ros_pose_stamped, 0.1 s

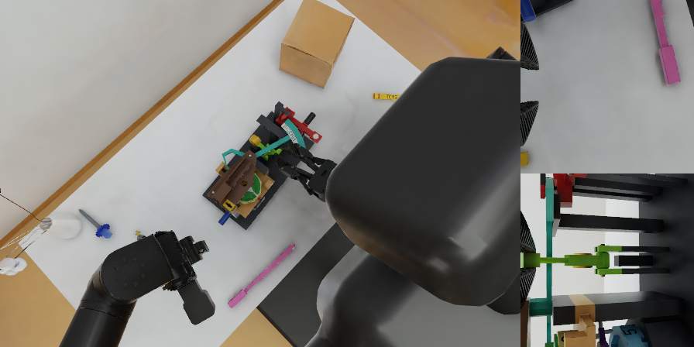R 269 -77 182, 92 11 -37, -11 99 0, 14. L 243 250 148, 1 0 -100, 26 97 0, 31. Camera 140 119 1049, 14 -14 -98, -70 -71 0
right_pose: {position: {x: 0.2693, y: -0.0770, z: 0.1819}, orientation: {x: -0.048, y: 0.826, z: 0.031, w: 0.561}}
right_gripper: {position: 0.0140}
left_pose: {position: {x: 0.2435, y: 0.2497, z: 0.1478}, orientation: {x: 0.130, y: 0.992, z: 0.002, w: 0.006}}
left_gripper: {position: 0.0308}

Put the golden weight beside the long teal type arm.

right_pose: {position: {x: 0.2692, y: -0.0769, z: 0.1818}, orientation: {x: -0.049, y: 0.824, z: 0.031, w: 0.564}}
right_gripper: {position: 0.0274}
left_pose: {position: {x: 0.2519, y: 0.2553, z: 0.1440}, orientation: {x: 0.130, y: 0.992, z: 0.001, w: 0.006}}
left_gripper: {position: 0.0225}
